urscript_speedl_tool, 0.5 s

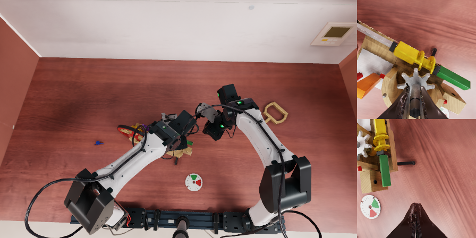R 101 803 274, -46 89 -1, 50 26 83, 0. L -24 805 232, 4 97 24, 99 -7 12, 9. Camera 934, -1 93 38, 100 1 0

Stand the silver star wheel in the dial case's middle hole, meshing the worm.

speedl(in_tool([0.000, 0.000, 0.000, 0.00, 0.00, 0.00]), a=5) # right
rq_move(255) # right
speedl(in_tool([-0.008, 0.001, 0.025, 0.00, 0.00, 0.01]), a=5) # left
rq_move(255) # left
